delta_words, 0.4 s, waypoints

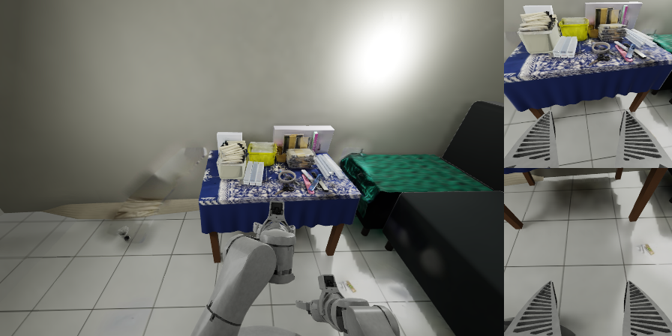R 236 851 380, -3 87 48, 100 3 2, 119. L 77 559 496, 9 64 76, 99 0 -11, 119. Base. Camera 633, 0 53 85, 100 0 0

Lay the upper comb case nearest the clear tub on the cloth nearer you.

R right 0 L right 0 tipaway 0 B518505500
